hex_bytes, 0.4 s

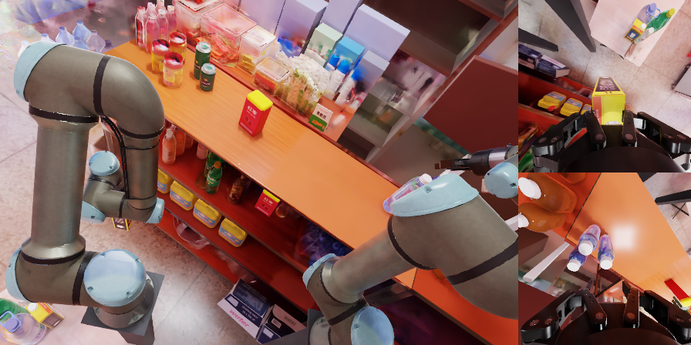R 806 629 588, -6 87 49, -99 0 -12, 63. L -238 1086 560, 2 99 16, -99 -1 13, 49. Camera 1730, 21 79 57, 97 -26 0

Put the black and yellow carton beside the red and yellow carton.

80080080080080080048BB43A50C3083A7EC94BE36
